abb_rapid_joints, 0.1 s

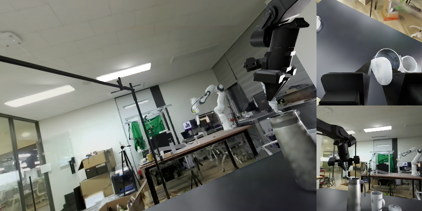R joints -2 115 116 -58 -17 -33, 502 32 296, 53 28 -80, 57 -82 9, 10. Camera 19 386 292, 98 -3 20, 4 -94 -34
MoveAbsJ [-2.2,114.6,116.4,-58.4,-17.4,-33.4], vmax, fine, tool0;
g_MoveTo 10.0;

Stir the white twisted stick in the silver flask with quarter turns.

MoveAbsJ [-0.4,112.7,112.5,-53.5,-12.1,-22.3], vmax, fine, tool0;
g_MoveTo 0.0;
